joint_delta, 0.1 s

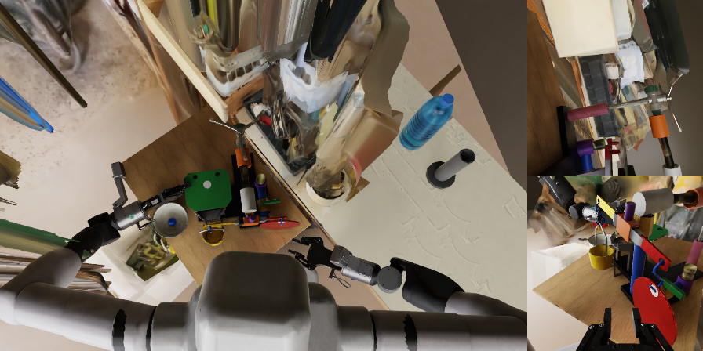R joints -8 82 -59 -119 31 -33 8, 203 -87 70, 33 91 -26, 94 -34 0, 24. L joints -25 68 78 -79 -121 18 -66, 368 218 68, 48 -88 5, -16 -3 99, 3. Camera 46 10 1223, 30 -1 -95, 3 -100 1

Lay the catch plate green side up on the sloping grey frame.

R500500500500500500500501 L501495501506500497501497
